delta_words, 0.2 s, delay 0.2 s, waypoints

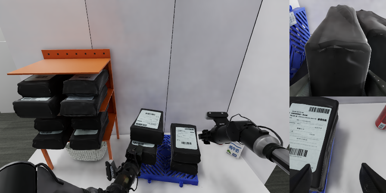R 278 447 488, -1 74 68, 100 0 1, 55. L -27 486 436, 35 9 93, 5 -100 8, 57. Camera 683, 0 45 89, 100 1 0

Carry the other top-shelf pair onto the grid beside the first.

R left 1 tipaway 0 close 1 L right 35 down 35 near 5 tipaway 1 cw 1 close 40
